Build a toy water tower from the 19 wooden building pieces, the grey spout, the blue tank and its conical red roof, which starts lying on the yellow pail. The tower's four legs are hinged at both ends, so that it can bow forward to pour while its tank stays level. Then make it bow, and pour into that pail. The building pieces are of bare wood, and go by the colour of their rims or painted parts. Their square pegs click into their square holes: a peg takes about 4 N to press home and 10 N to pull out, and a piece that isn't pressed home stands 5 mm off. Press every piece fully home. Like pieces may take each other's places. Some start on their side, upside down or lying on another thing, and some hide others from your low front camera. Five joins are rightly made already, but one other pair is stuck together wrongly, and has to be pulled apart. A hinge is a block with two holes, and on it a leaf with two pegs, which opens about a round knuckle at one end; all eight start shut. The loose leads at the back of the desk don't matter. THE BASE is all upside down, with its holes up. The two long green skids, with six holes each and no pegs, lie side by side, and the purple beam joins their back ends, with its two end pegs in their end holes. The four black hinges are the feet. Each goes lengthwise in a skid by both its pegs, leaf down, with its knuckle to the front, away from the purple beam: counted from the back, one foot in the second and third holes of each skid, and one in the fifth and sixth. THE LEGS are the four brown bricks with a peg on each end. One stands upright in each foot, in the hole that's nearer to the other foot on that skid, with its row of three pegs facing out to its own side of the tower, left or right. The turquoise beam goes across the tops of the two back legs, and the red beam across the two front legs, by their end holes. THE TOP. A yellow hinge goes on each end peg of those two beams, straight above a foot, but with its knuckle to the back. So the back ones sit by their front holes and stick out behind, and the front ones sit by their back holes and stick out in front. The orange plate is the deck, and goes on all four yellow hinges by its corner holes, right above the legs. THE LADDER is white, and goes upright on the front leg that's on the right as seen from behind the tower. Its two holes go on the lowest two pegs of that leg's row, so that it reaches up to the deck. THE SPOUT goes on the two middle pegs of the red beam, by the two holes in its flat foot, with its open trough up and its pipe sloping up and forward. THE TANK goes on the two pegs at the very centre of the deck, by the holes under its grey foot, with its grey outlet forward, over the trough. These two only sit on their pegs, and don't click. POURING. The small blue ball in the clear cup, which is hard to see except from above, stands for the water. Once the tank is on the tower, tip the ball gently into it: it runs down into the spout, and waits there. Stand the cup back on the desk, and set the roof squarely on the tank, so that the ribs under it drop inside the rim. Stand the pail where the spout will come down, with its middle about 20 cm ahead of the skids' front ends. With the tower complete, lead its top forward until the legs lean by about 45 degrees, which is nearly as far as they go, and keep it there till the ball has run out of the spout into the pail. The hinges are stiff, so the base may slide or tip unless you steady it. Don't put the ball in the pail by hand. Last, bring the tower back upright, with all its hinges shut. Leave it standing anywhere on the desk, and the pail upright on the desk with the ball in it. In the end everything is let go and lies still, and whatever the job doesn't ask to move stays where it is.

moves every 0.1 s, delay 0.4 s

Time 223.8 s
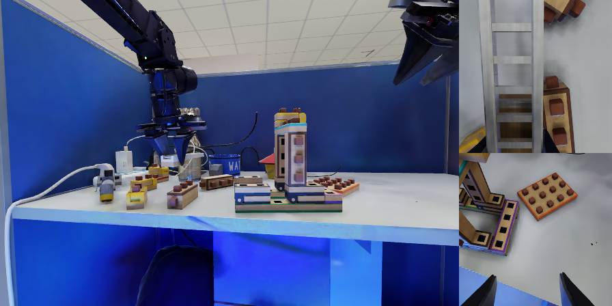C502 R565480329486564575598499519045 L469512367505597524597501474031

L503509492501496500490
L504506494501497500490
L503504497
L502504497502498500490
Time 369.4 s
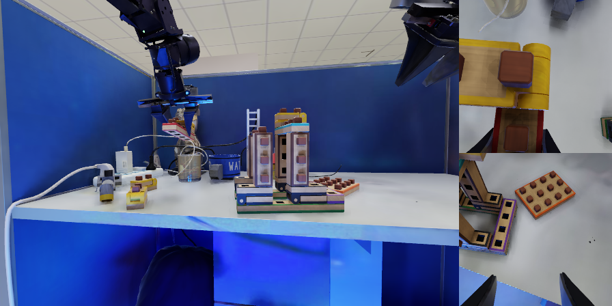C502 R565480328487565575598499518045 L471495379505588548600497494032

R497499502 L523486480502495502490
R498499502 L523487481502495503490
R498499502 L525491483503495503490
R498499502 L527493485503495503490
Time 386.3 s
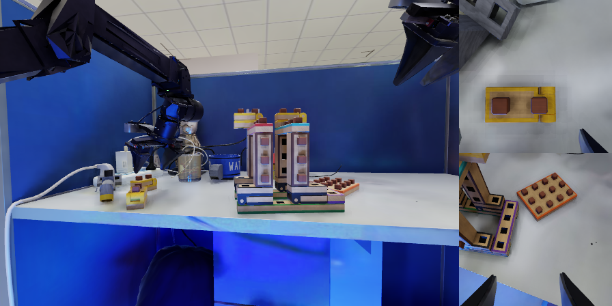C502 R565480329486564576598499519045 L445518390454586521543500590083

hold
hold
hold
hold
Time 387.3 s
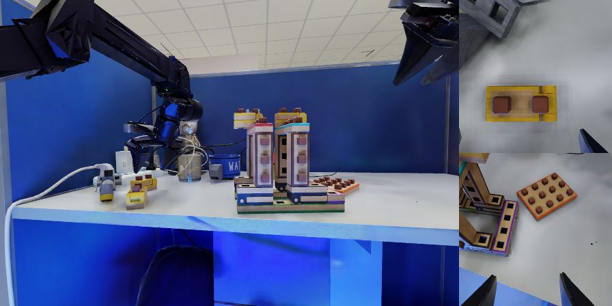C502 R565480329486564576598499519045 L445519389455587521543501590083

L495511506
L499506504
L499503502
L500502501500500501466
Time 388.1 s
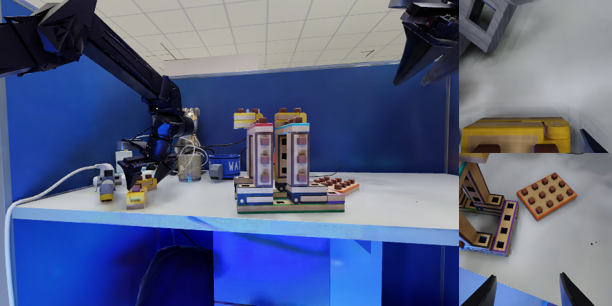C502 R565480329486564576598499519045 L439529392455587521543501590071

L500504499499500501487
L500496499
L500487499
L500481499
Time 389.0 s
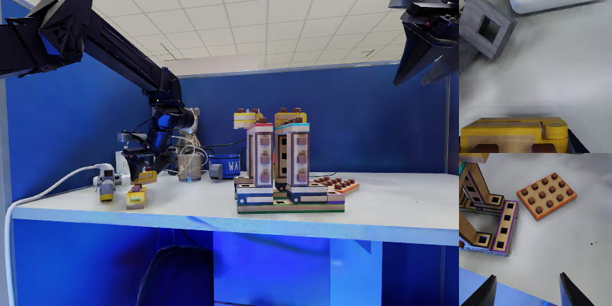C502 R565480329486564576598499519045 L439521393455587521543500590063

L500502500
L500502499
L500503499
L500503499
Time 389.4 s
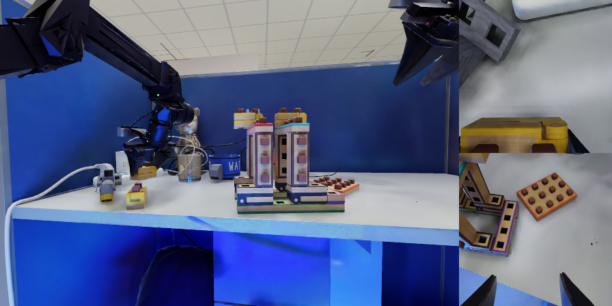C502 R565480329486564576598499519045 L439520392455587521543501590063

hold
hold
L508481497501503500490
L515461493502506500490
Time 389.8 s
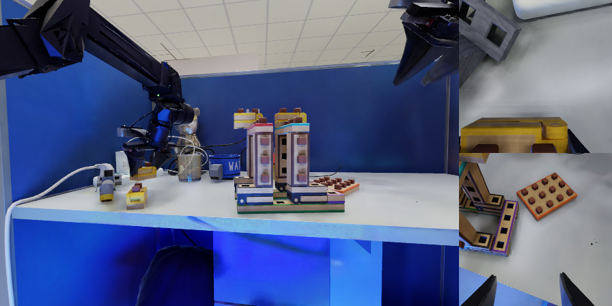C502 R565480329486564576598499519045 L439521392455587520543501590063

L526450488502511500490
L533450486502514499490
L536458483500516500490
L537463481500517500490
L539465478500518499490
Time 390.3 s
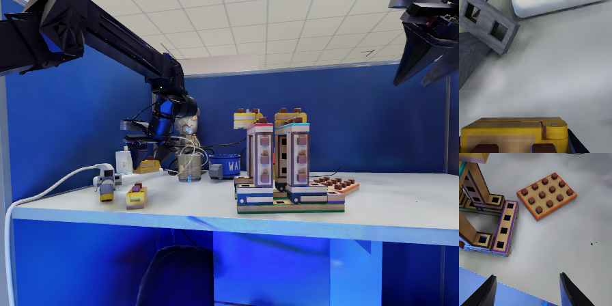C502 R565480329486564576598499519045 L445510390457587525549499587063

L541465477500518499490
L536470478500516499490
L530478479499515500490
L526482482499514500490
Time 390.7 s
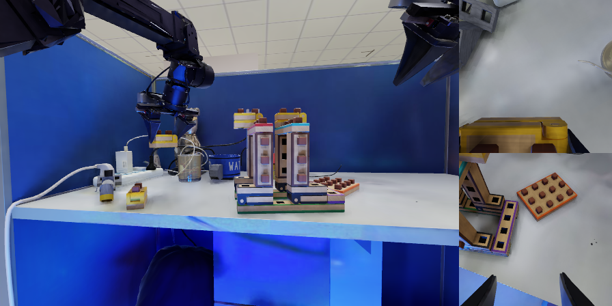C502 R565480329486564576598499519045 L458498384463587533564498577063

L525480482501513500490
L527480479501514500490
L526482480501514500490
L526484480500514500490
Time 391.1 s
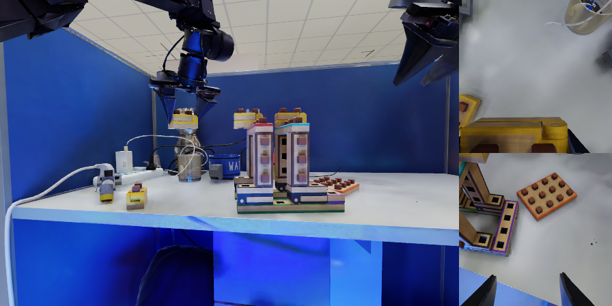C502 R565480329486564576598499519045 L473487376472587541580497560063

L527485479500514500490
L525488480500513500490
L526492479499514500490
L527489478500515500490
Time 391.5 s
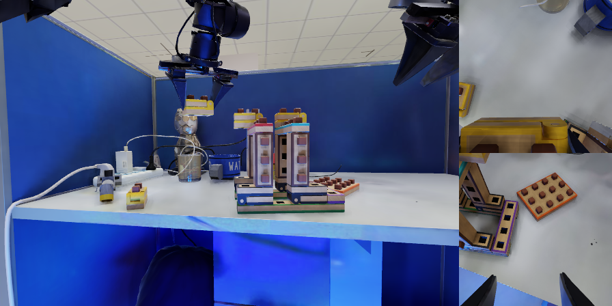C502 R565480329486564576598499519045 L483480368480586546589496545063

L524489481501513499490
L526494479500514500490
L527497480500514500490
L527499481500513500490
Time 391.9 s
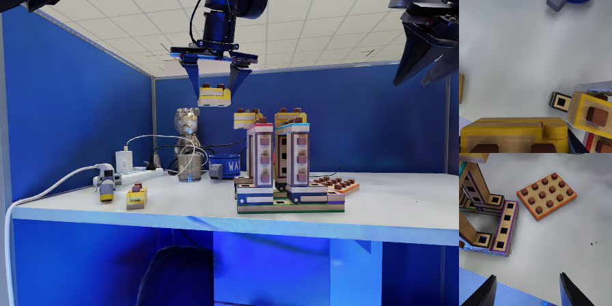C502 R565480329486564576598499519045 L493476360488586549596497529063

L518498489501508499490
L511503494501505499490
L510508496500503499490
L510508497500503499490
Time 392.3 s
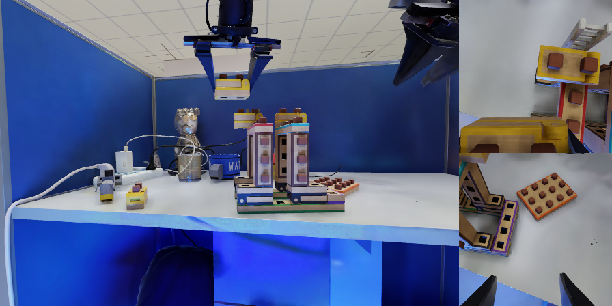C502 R565480329486564576598499519045 L501476353494587550599499514063

L510507495500503499490
L509504496500503499490
L508502497
L507502498500502499490
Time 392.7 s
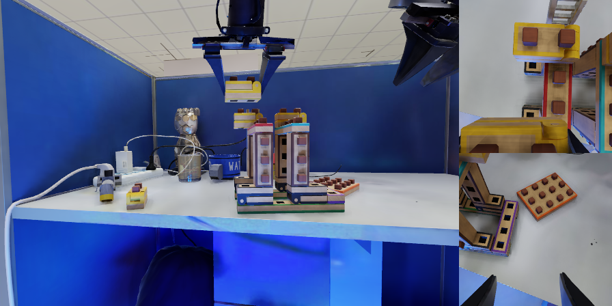C502 R565480329486564576598499519045 L506479349496587549600500507063

L507503498
L507504497500502499490
L506505498
L504501499
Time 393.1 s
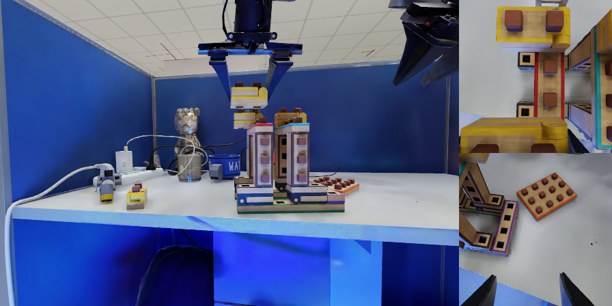C502 R565480329486564576598499519045 L508481348497587549600500505063

L503498500
L502497500
L502497500
L502496500
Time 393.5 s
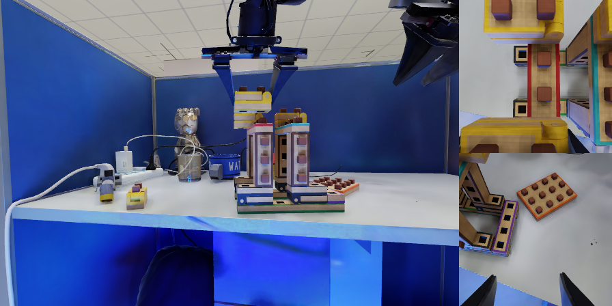C502 R565480329486564576598499519045 L509483347497587548600501503063

L502496501
L502496500
L502497500
L502498500
L501498500
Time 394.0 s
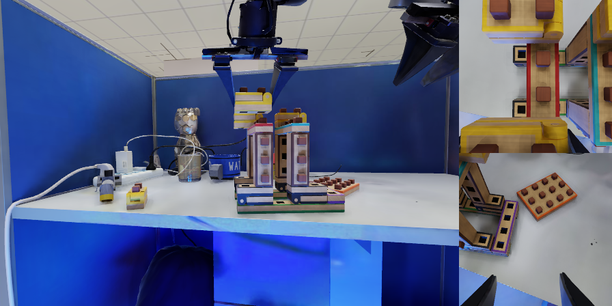C502 R565480329486564576598499519045 L509483347498587548600501503063

L501498500
L502497500
L502496501
L502497500
L501499500
L502498500
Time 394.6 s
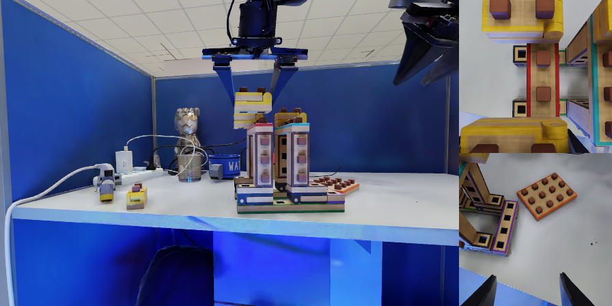C502 R565480329486564576598499519045 L509483347497587548600501503063

L502497500
L502497500
L501498500
L501498500
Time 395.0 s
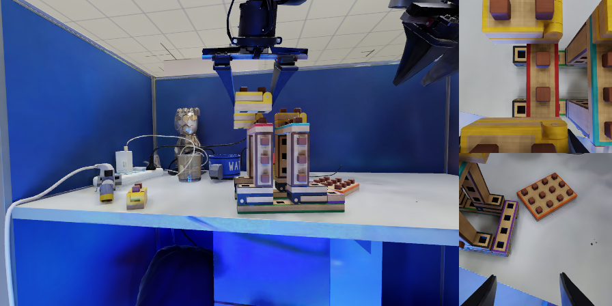C502 R565480329486564576598499519045 L509483347498587549600501503063

L501498500
L502498500
L502498500
L501498500
L501498500
L502501500
L502504500501501499490
L502503500
L503501501
L503502501501501499490
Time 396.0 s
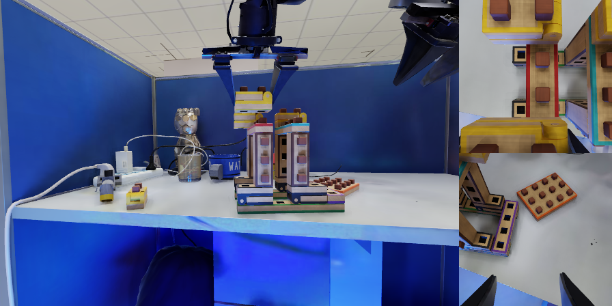C502 R565480329486564576598499519045 L509483347498587549600501503063

L502502501
hold
L501498501
L501499500
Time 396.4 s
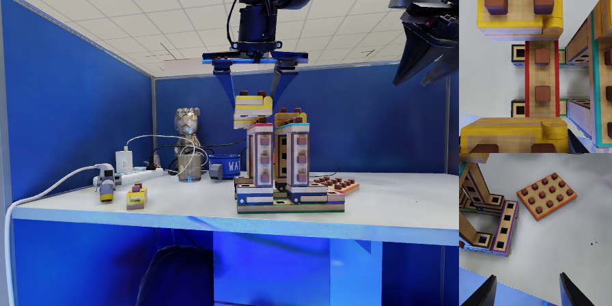C502 R565480329486564576598499519045 L510485347498587549600501503063

L501500500
hold
L501501500
L501502500
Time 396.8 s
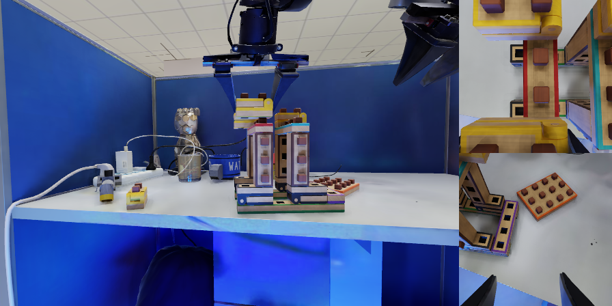C502 R565480329486564576598499519045 L510486347498587549600501502063

L500502500
hold
hold
hold
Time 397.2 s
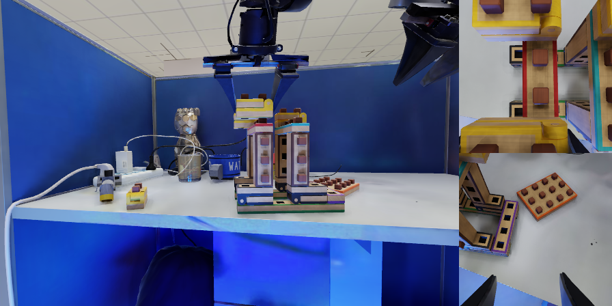C502 R565480329486564576598499519045 L510487347498587549600500502063

hold
hold
hold
hold
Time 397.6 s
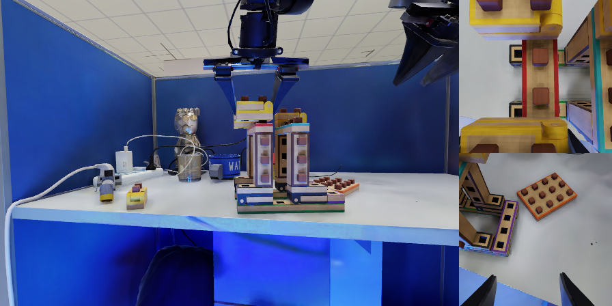C502 R565480329486564576598499519045 L510487347498587549600501502063

hold
L500502499
L499504499499500501490
L499505499
L499507498498500502490
L498509497497500503490
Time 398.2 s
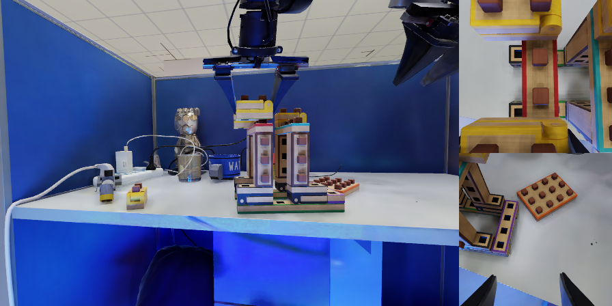C502 R565480329486564576598499519045 L510487347499587550600500502063

L498511496497501503490
L498512496497501503490
L498512496497501503490
L498516494495501504490
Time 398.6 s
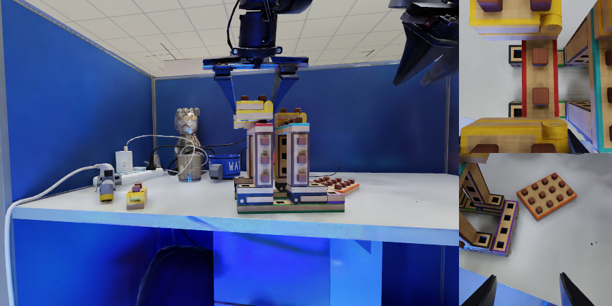C502 R565480329486564576598499519045 L510487347499587549600500502063

L498521493494501505490
L497524491493501506490
L496528489491502506490
L496525490492502506490
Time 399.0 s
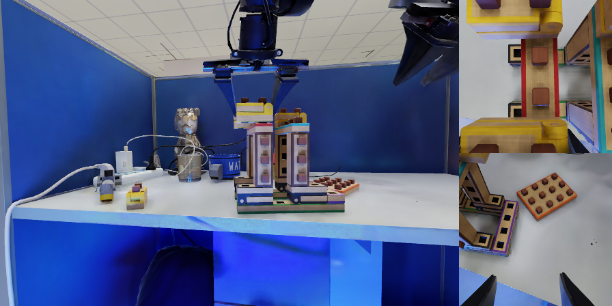C502 R565480329486564576598499519045 L510488347499587549600500502063

L497524490492502505490
L498517493494501504490
L499510496496501502490
L499506497498500501490
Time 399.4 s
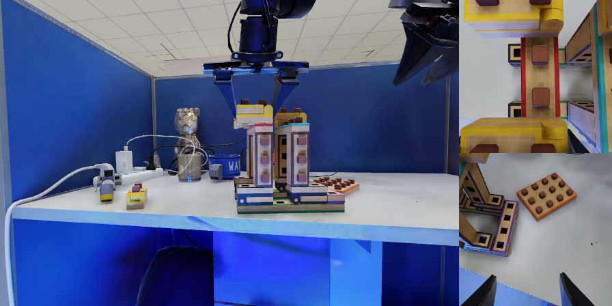C502 R565480329486564576598499519045 L510489347499587549600500502063

L500502499499500500490
L499503499
L499503498
L499503498
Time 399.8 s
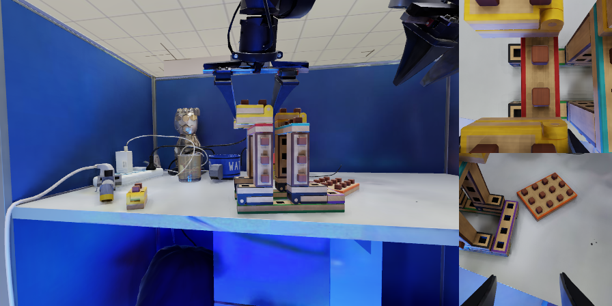C502 R565480329486564576598499519045 L510489347499587549600500502063

L499504498
L499504498
L500503498
L499503498
L499504498
L499504498
L499504498
L500504498
L500504498
L499503498
L499504498
L499504498
L500503498
L500503498
L499504498
L499504498
L500504498
L500503498
L500503498
L499504498
L499504498
L500504498
L500504498499500501515
L500503498499500501515
L500503499499500501511
L500502500
L501502500
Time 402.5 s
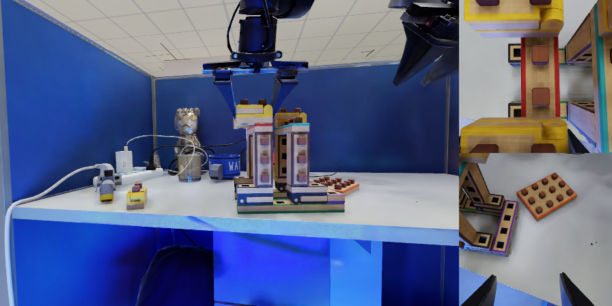C502 R565480329486564576598499519045 L510489347499587549600500502064

L501503500
L501503501
L501503501
L501503500
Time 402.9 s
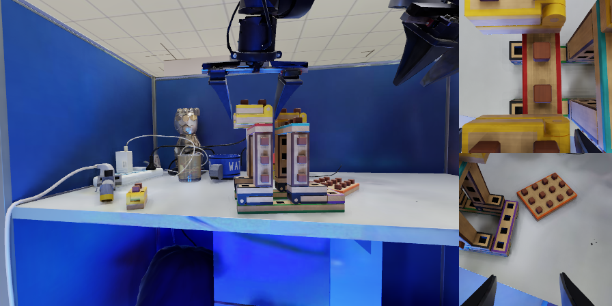C502 R565480329486564576598499519045 L509489346499588548600501502077

L501502500
L501503501
L501503501
L501502501
L501503501
L501503500
L501503500
L501503501
L501503501
L501503501
L501503500
L501503500
L501503501
L501503501
L501503501
L501503500
L501503501
L501503501
L501503501
L501503500
L501503500
L501503501
L501503501
L501495496
L501487492
L500477485
L498472482
L497480487
R493480498498499501500 L481480500499499501500
R485459495496499502500 L466476512499499500500
R479462503495500502500 L461475517500499498500
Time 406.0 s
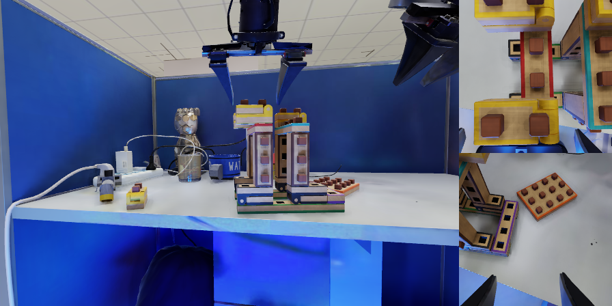C502 R565480329486564576598499519045 L510481343500587548600499500077

R478479511493502501500 L463479516500500497500
R477488517492502501500 L470486514
R487492511496503500500 L484492509
R485496512497502500500 L482493508501501498500
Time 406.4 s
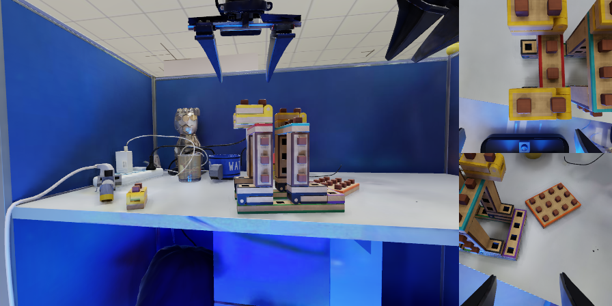C502 R559467329483564574598501522045 L500470344501588548600498502077

R479496516497502500500 L476493509
R472495521497501500500 L469488513501500497500
R482498514 L479491510
R482498512500502500505 L480495507501501498500
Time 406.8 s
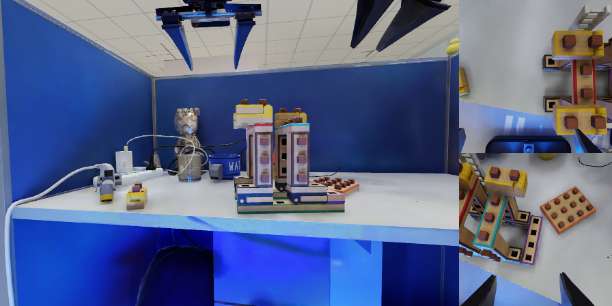C502 R551464335483570570598502522045 L491467347503589546600497501077

R476499515500502500505 L475495505502502497500
R469501519 L467491508503501497500
R481500513500502500500 L479492508503500497500
R481500511 L480496505502501498500
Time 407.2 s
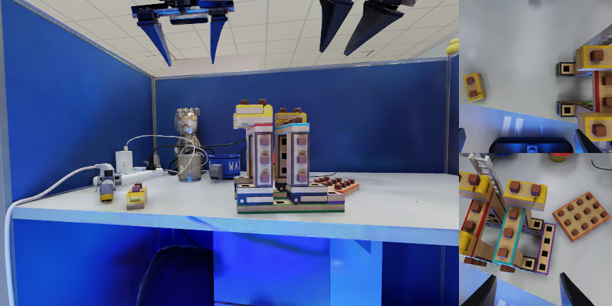C502 R542463341482572566597503523046 L481463350504588547600494502077

R474502512 L474499503502502498500
R467505514500501499500 L465495504504501498500
R479503510 L479494505504501498500
R480503509 L480498503504502498500
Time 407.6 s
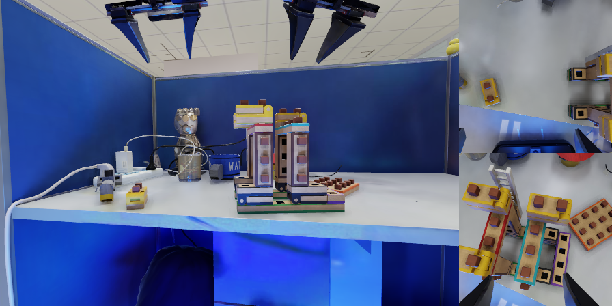C502 R531464347482573566597503523049 L470461351508587548600491500077

R474505509 L474501500504502498500
R467508510 L465498500505501499500
R480505507 L479497501505501499500
R480504507502501500500 L481501499505502499500
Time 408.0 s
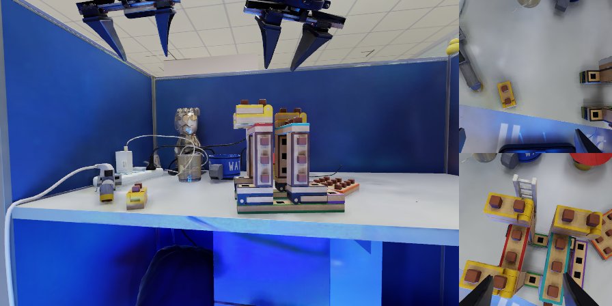C502 R521467351483574565597502523049 L458460351510586551599489499077

R474506507 L475504497506502499500
R466511507 L467503496507501500500
R479507505 L480500499506502500500
R481507504 L482503497506502500500
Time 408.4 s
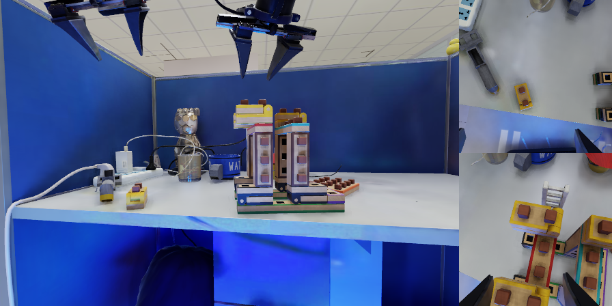C502 R510470353483574565597502524049 L447460350511583554599488498077

R475509504502501500500 L477508494507502501500
R468514504 L469509491509501502500
R480509503 L481504497507502501500
R481508503503502500500 L484508497507502502500
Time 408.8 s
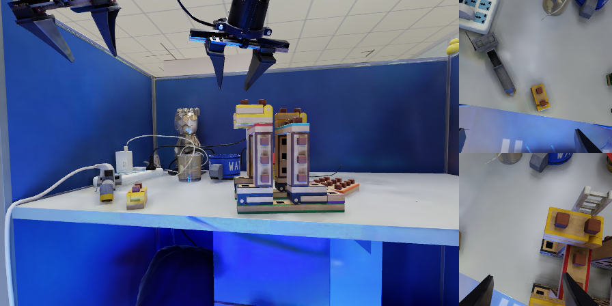C502 R499474355482574565597502524049 L436462347511580560599488497077

R476510503503502500500 L481514494509502503500
R469517501 L474517490510502504500
R481511501 L484508497508502503500
R482510502503501500500 L489513501507502503500
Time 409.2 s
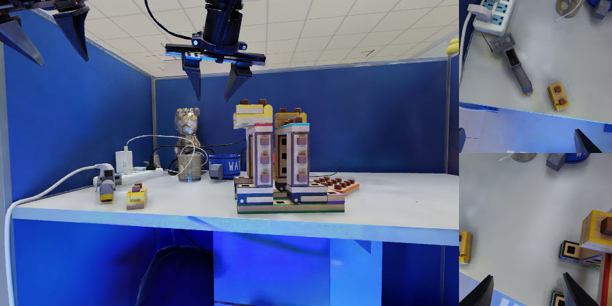C502 R490480355482574564597501526049 L427465343509575565600491497077

R478512502503501500500 L488521502507502504500
R471519500 L484527500507501505500
R482513499 L490515503507502503500
R484512501503502501500 L497502505505502501500
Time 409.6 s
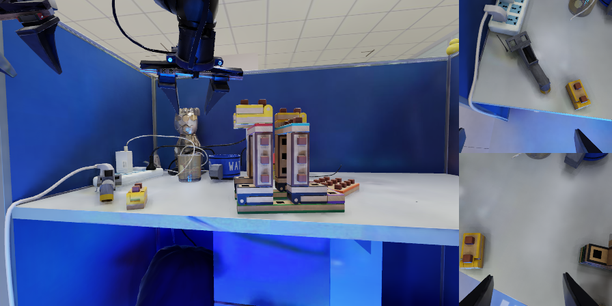C502 R479486355482574565596501526049 L419472338507569572600496495077

R480515502504502501500 L501496506503502500500
R474522500503501500500 L501497505
R483515500 L501498505
R485514502 L501497504
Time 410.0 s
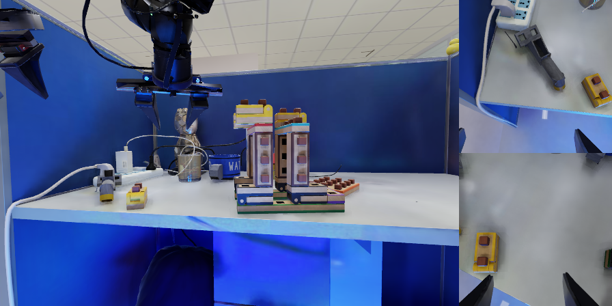C502 R470493354481574565596500528049 L414480337504566575600500494077

R483517504503502501500 L501497504
R480524502 L501497504
R486517501 L501497504
R491511505 L501497504
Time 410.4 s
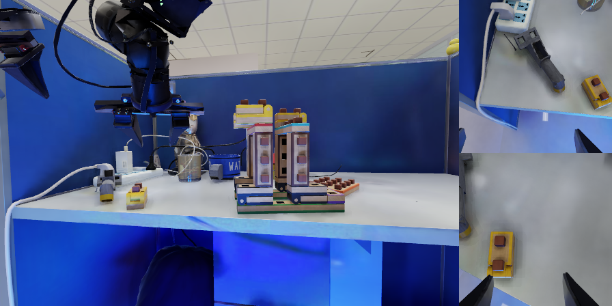C502 R461502354481573566596500528049 L414480337504566575600501494077

R494509508503502501500 L501497504
R495512508 L500497504
R497510507 L500497503
R497506507 L501498502
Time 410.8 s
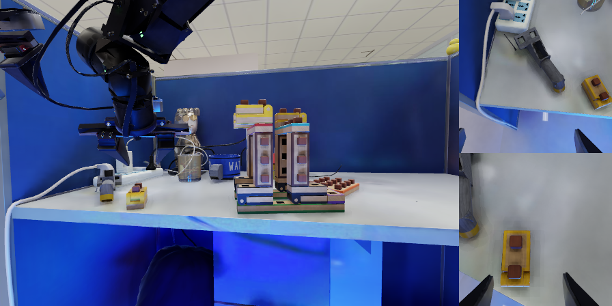C502 R455511354481573566596499529049 L414480337504566575600501494077

R498503506 L500498502
R499503505 L500499502
R500504505 L500499502
R499504506 L500499502
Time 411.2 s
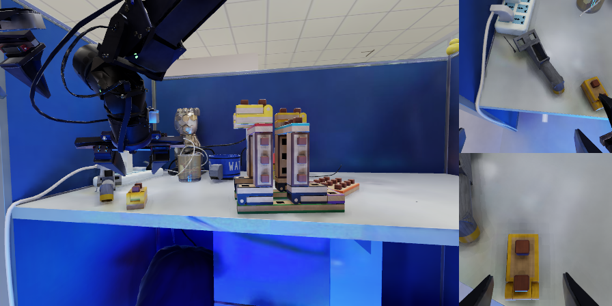C502 R453516356480572567596500528049 L414480338505565575600501493077

R499503506 L500499502
R500500504 L500499501
R502498503 L500499501
R502497502 L501499501
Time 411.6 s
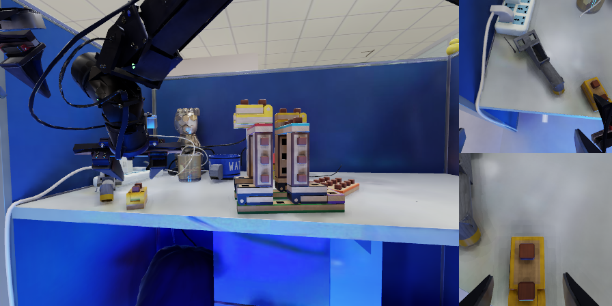C502 R451519357480572567596500528049 L414480338505565575600501493077

R502497502
R503497502
R503497502
R503497502
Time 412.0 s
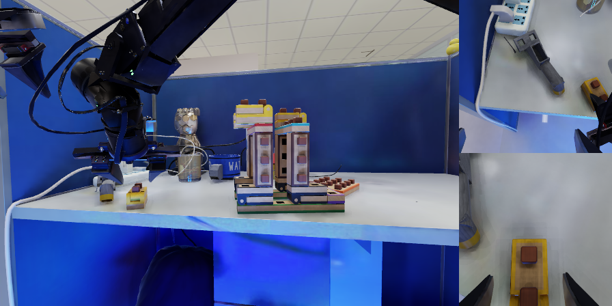C502 R451520358480572567596500528049 L414480338505565576600501493077

R503497502
R503497502
R502498502
R502498501
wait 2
R501498501
R501498501
hold
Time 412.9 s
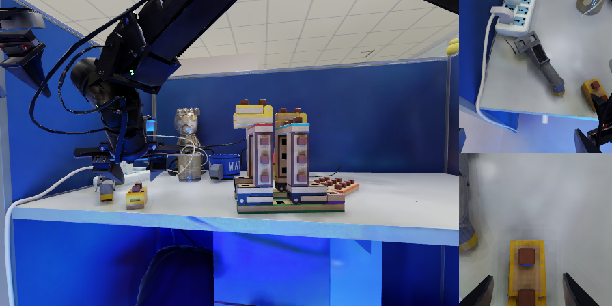C502 R451520358481571568596500527049 L414480338505565576600501493077

hold
hold
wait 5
R497509507
R494517515500499500500
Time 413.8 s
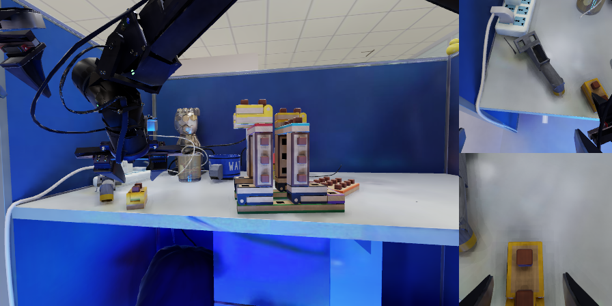C502 R452519358482571568596500527049 L414480338505565576600501493077

R493522518
R493525514
R494518511
R494514508
R494509503
R496507501
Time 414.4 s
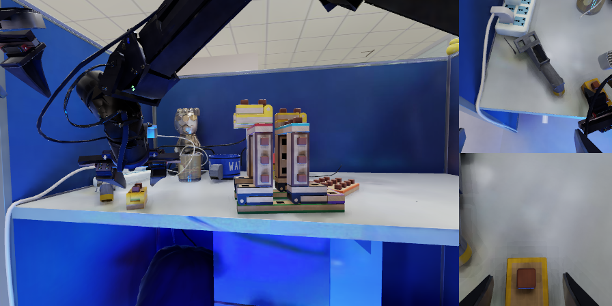C502 R450525364482570569597499526049 L414480338505565576600501493077

R498506499498498500468
R498506499498498500468
R498506499498499500481
R499506499499499500487
